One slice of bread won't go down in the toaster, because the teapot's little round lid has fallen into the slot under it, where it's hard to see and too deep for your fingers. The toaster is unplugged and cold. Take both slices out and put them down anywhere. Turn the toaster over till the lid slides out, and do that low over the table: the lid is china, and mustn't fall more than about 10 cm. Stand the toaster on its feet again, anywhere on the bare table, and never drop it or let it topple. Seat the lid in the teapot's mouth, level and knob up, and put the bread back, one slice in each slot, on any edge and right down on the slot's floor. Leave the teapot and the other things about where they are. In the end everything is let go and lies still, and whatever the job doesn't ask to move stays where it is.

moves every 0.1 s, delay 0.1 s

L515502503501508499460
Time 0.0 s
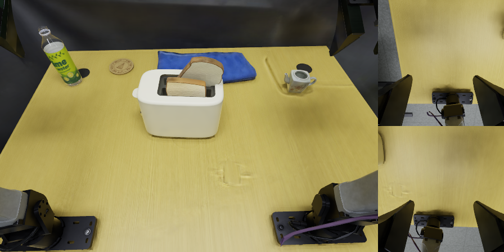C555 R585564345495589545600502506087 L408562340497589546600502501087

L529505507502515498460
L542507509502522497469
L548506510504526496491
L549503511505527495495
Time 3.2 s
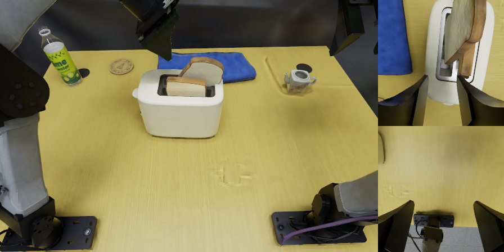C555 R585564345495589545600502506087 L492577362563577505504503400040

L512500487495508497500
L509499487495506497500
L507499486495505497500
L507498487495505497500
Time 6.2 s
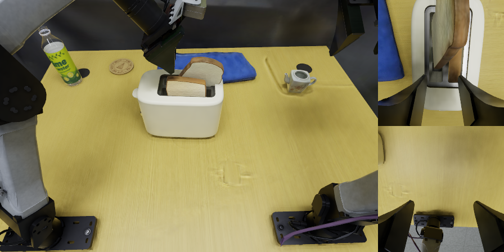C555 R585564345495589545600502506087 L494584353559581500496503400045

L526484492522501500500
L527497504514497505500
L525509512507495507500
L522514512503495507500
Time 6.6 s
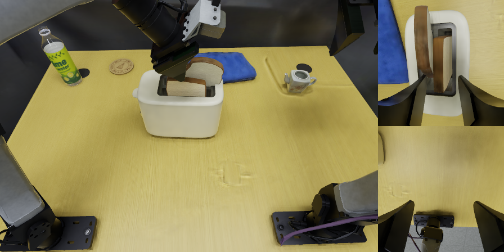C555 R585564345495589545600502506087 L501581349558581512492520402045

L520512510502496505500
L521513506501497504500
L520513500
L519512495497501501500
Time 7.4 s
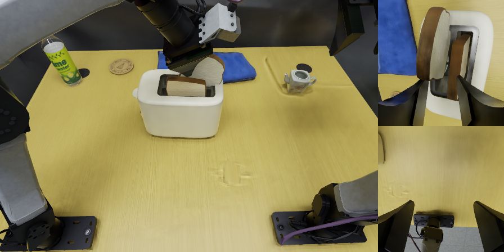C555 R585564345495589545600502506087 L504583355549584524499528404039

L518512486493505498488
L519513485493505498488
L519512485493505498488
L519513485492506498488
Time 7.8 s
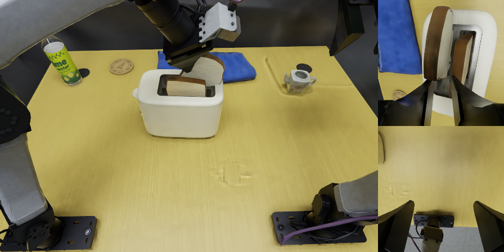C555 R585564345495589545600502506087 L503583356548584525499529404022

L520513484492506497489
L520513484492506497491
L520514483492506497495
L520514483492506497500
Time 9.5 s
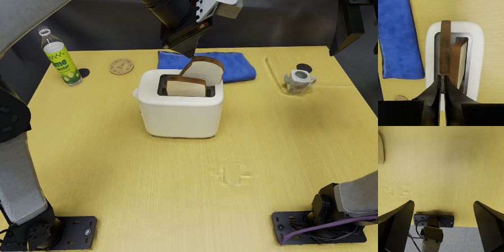C555 R585564345495589545600502506087 L504568354559578522499528404004

L487457480497506492500
L493484481495506497500
L497506484492505501500
L499508488493504501500
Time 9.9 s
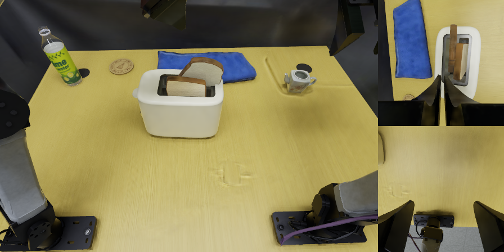C555 R585564345495589545600502506087 L501555351565572523500531405004

L501506491495504500500
L501505493495503500500
L501505493496503500500
L501504493496503500500
L502504494496503499500
L502504494496503499500
L502504494496503499500
L502504494496503499500
L502504494496503499500
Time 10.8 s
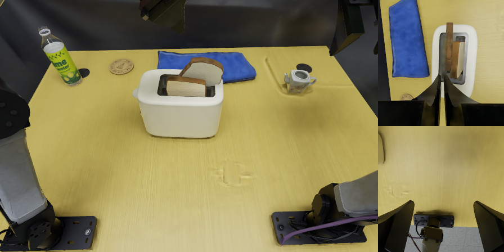C555 R585564345495589545600502506087 L500555350565573521499529404004

L501504495496503500500
L500503496497502500500
L499503498
hold
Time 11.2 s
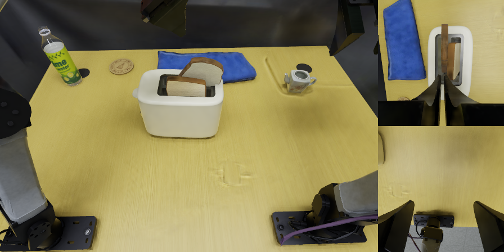C555 R585564345495589545600502506087 L501557349566573517497526403004

hold
hold
L504514504499499503534
L508527508499498506534
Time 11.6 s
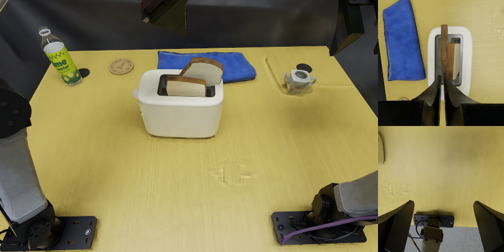C555 R585564345495589545600502506087 L501557349566573517497525403010

L512538512499497509521
L516540518501496509500
L519540520503496509500
L518537519503496508500
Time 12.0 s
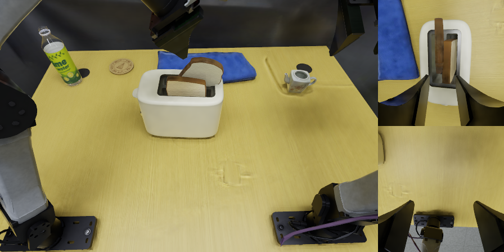C555 R585564345495589545600502506087 L502569350559580513495519402037

L516531517503495506500
L515525516504495504500
L512515512504496503500
L513513511504497502500
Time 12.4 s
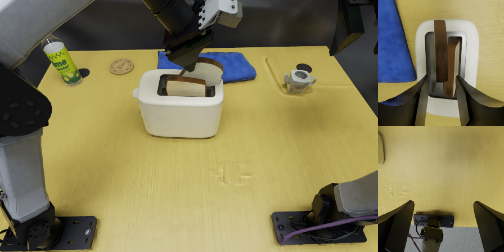C555 R585564345495589545600502506087 L506579353554584512495518402037

L513513509504497502500
L513513509503497502500
L511511507503497502500
L510510507503497502500
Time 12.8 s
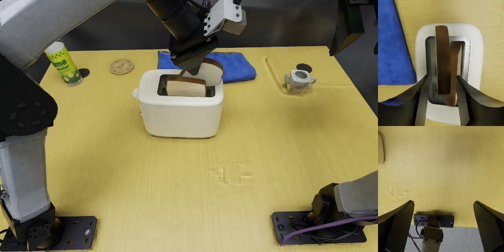C555 R585564345495589545600502506087 L508583354553584512494518402037

L510508507503496501500
L510509506503497502500
L510511506503497502500
L510513506503497502500
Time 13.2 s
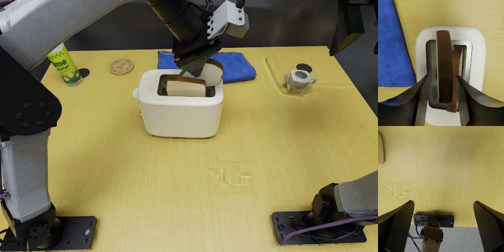C555 R585564345495589545600502506087 L510585355552584512495518402037

L509511506503497502500
L508507506503497502500
L507504506503497501500
L506502506503497501500
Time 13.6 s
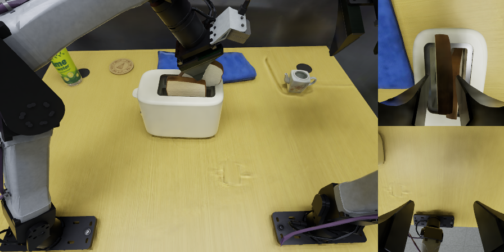C555 R585564345495589545600502506087 L510587355551585512495517402037

L506500505503497501500
L506500505503497501500
L506500505504497501500
L505499505504497501500
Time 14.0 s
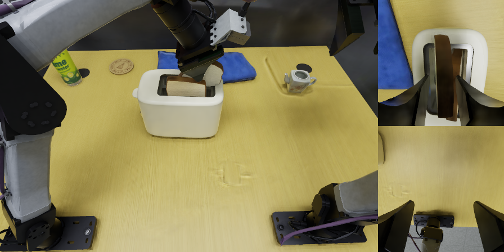C555 R585564345495589545600502506087 L510588355551585512495517402037

L505498505504497500500
L505498505504497500500
L505498505504497500500
L505498504504497500500
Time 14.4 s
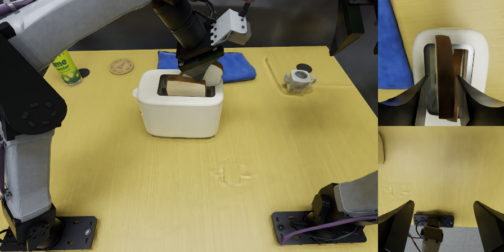C555 R585564345495589545600502506087 L511588355551585512495517402037

L505498504503497501500
L504499504503497501500
L504498504503498501500
L504498504503498501500
L504498504503498501500
L504498503503498501500
L504498504503498501500
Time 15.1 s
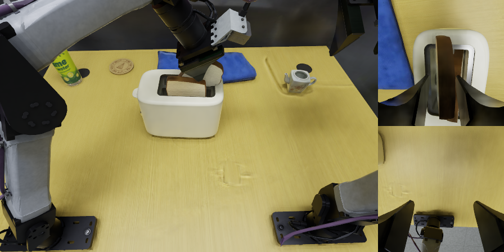C555 R585564345495589545600502506087 L511588356551585512495517402037

L504497503503498500500
L504497503503498500500
L504497503503498500500
L504497503503498500500
L504497503503498500500
L504497503503498500500
L504497503503498500500
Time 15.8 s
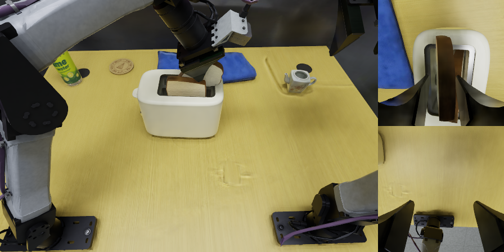C555 R585564345495589545600502506087 L511588356550586513496518402037

L503497503
L502497503
L501497503
L501497503
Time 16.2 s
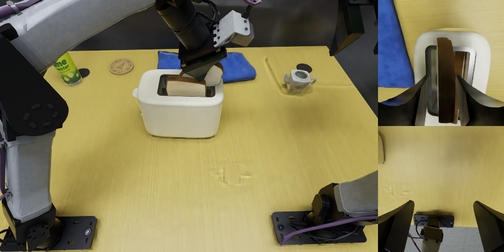C555 R585564345495589545600502506087 L511588356549586515497519402037

L501497502
L500494501
L500492500
L499491500
L499492500500500500494
L498494499500500500494
L497497498499500501488
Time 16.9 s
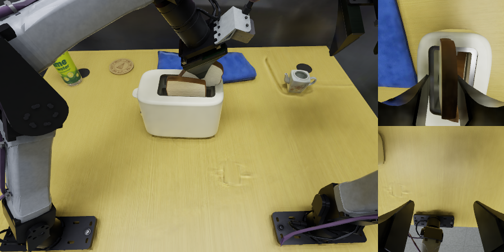C555 R585564345495589545600502506087 L512586357551584517497521402032

L496502496498500502488
L496502496498500502488
L496502497498500502488
L496502497498500502489
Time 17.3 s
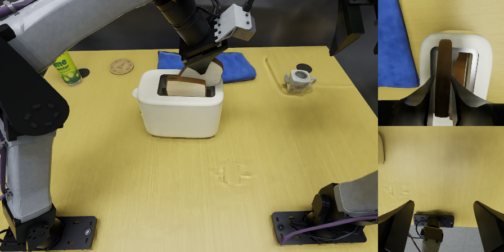C555 R585564345495589545600502506087 L512586357551584517497521402016

L496502496498500502491
L496501497498500502494
L496501497
L496501497
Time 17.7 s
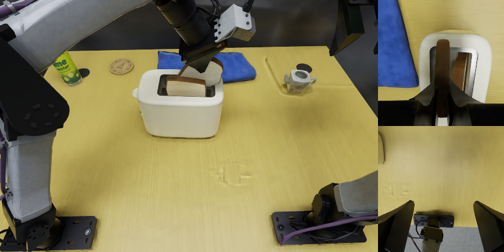C555 R585564345495589545600502506087 L512586356551585517497521402008

L496501497
L496501497
L496501497
L497501497
L495500497498500500500
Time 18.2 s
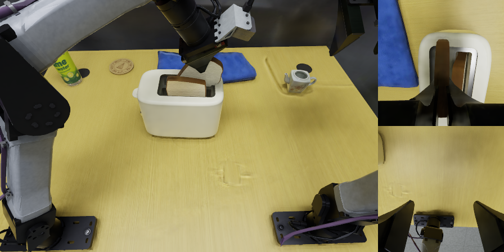C555 R585564345495589545600502506087 L512586356550585516497520402007

L493498496498501499500
L492496496497501498500
L493494496498502497500
L494491497500503496500
L494490498500503495500
L493487497500503495500
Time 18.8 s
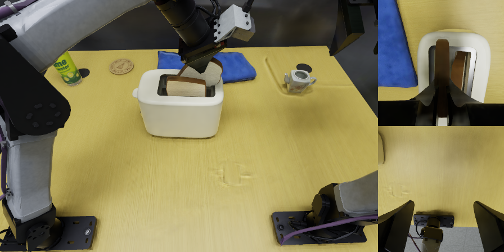C555 R585564345495589545600502506087 L512586356551585516497520402007

L492484496501503494500
L491482496501503494500
L490480495501503493500
L493481496501503493500
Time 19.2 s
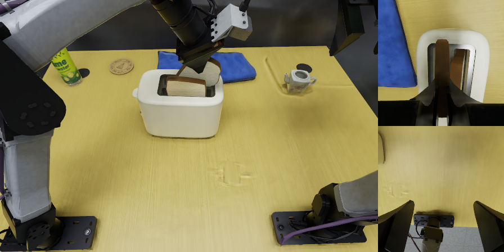C555 R585564345495589545600502506087 L510585356552584515497519402007

L494483496501503494500
L497484496502503494500
L497484496502503495500
L497484496502503495500
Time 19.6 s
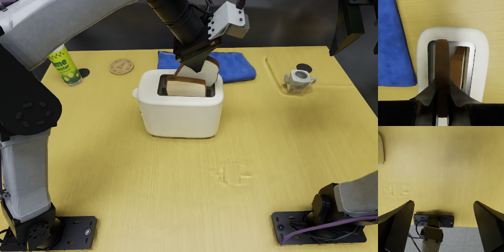C555 R585564345495589545600502506087 L509585356552584514497518402007

L498484497502503495500
L498484497502503495500
L498483497502503495500
L498483497502503495500
L498483497502503495500
L498483497502503495500
L498484497502503495500
L497484497502502495500
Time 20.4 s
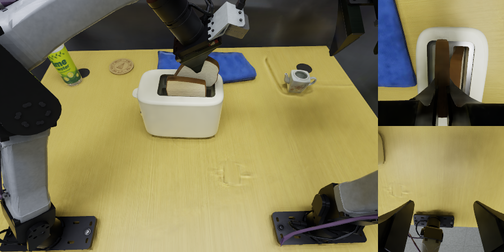C555 R585564345495589545600502506087 L509585356553584514496518402007

L497487498502501496500
L499492498501501497500
L499497499
hold
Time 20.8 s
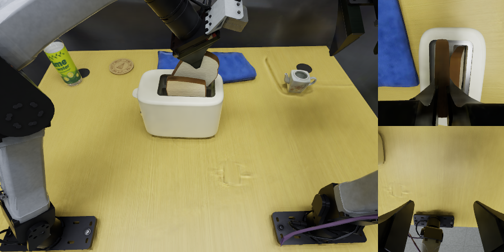C555 R585564345495589545600502506087 L509581355555582515496520402007

hold
L494481496500502495495
L488463493500502491495
L483446489500502488495
L482433486501503486507
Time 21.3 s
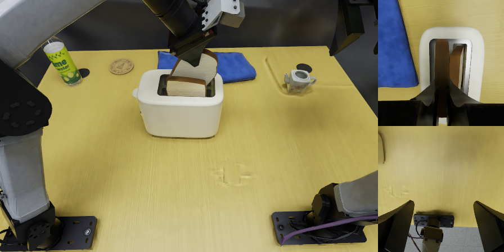C555 R585564345495589545600502506087 L507578355558580513497519402006

L491441479506508487500
L499459472509513490500
L510484470512516495500
L521499474515518496500
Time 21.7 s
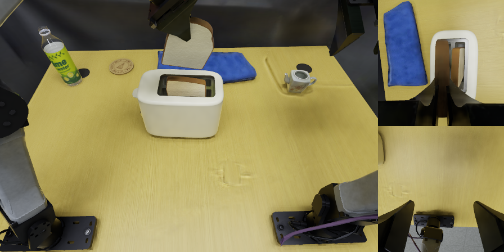C555 R585564345495589545600502506087 L503560351568571516495527404007

L531506480519520496507
L534505485522520495500
L533500489525519494500
L533495490527518493500
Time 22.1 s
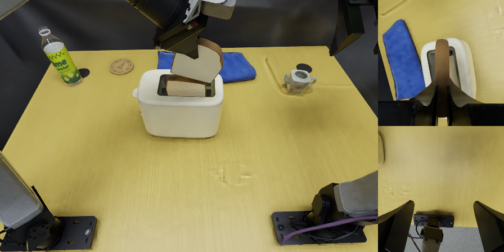C555 R585564345495589545600502506087 L509565341571570510476537410008

L532493491528518493500
L530494493528517493500
L530496493528516494500
L529498492528515494500
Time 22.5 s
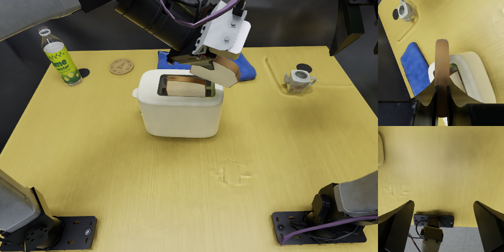C555 R585564345495589545600502506087 L517567335576565508461555426008

L530498491528515494500
L529498490528516493500
L529500489529516493500
L528502487529516493500
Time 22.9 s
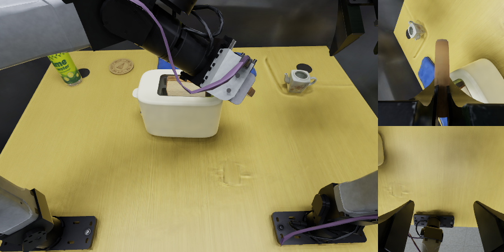C555 R585564345495589545600502506087 L524571329578562506450569447008

L528507484528515492500
L529509483528515492500
L522501491522510492500
L520503492520508492500
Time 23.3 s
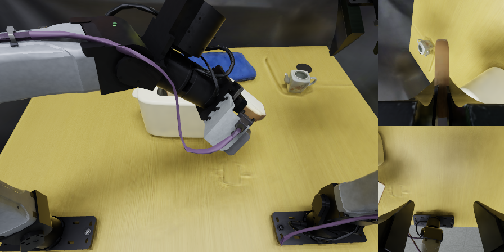C555 R585564345495589545600502506087 L530580320580560503443578472008

L517507491519506491500
L516518484518507493500
L513523482515505493500
L512521486512502492500
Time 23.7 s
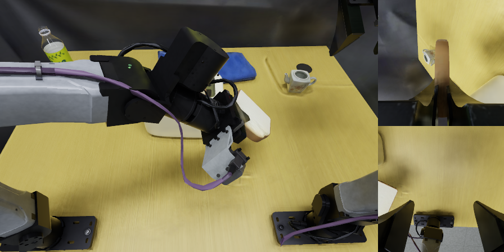C555 R585564345495589545600502506087 L533589314581558501443581487008

L509521489510500492500
L509508495509499492500
L508510495508498492500
L508516493507497492500
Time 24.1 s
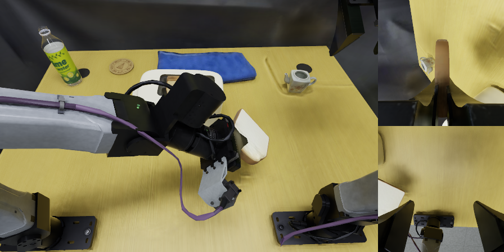C555 R585564345495589545600502506087 L534599309582557501443582493008

L505529488505497494500
L505523492504497495500
L507525496503496495500
L507529497503495495500
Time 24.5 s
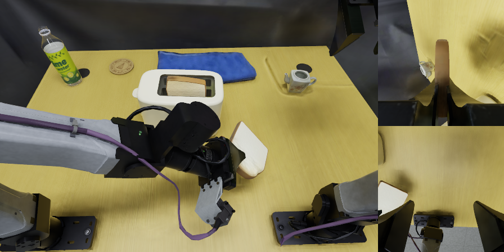C555 R585564345495589545600502506087 L533607304583555501445583497008

L505531496502496496500
L504535498502496497500
L505533502502496495500
L506527504502496495500
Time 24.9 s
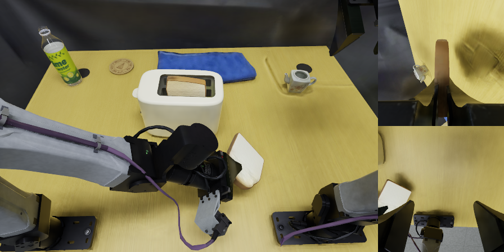C555 R585564345495589545600502506087 L533618302583556501445583497008

L505522503502496495500
L506508503502496494500
L506501503502496494500
L500506502502496496532
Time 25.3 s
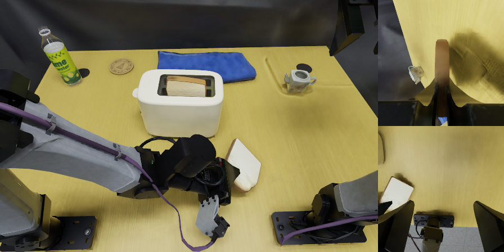C555 R585564345495589545600502506087 L533624302584554503446584498008

L495514502501497498532
L490522501501497499521
L489525501501497500500
L489523502501497499500
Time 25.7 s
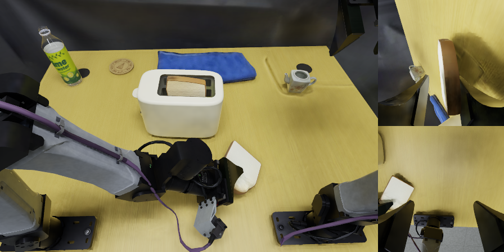C555 R585564345495589545600502506087 L531628302585553503447585498039

L490520503501497498500
L494514504501497497500
L497508503501497497500
L489503504501497497500
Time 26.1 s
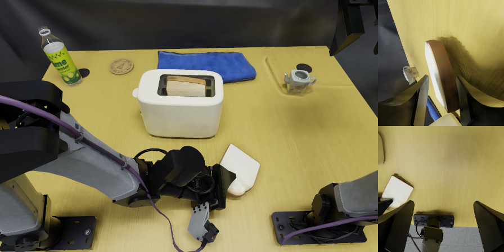C555 R585564345495589545600502506087 L529632301584554503446584498039

L478503503501497498500
L469503502501497499500
L469495503502498497500
L469492502501498497500
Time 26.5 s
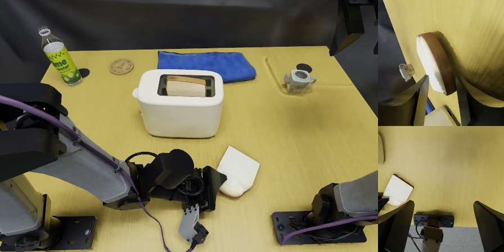C555 R585564345495589545600502506087 L522635301584555504445584497039

L471491501501499496500
L476469500501500496500
L481448501501500496500
L483438509495496498500
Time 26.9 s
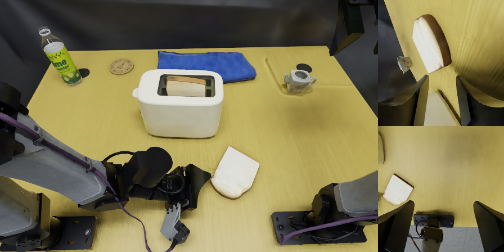C555 R585564345495589545600502506087 L513625302586550507450587497039

L479451514487492505500
L479476520479488511500
L478489520473487514500
L477495519471486514500
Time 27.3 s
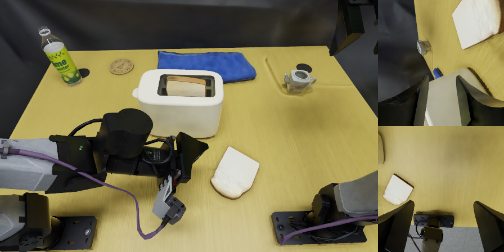C555 R585564345495589545600502506087 L510606309588547511454588488039

L478492519471486512500
L480485518472486509500
L480482517472485508500
L481481517471485507500
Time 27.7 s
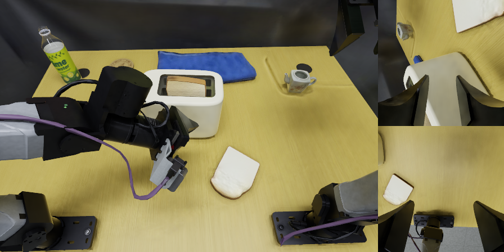C555 R585564345495589545600502506087 L504597320581557513453577458039

L482484517471485508500
L482489517470485508500
L482492516469485509500
L482492515469485508500
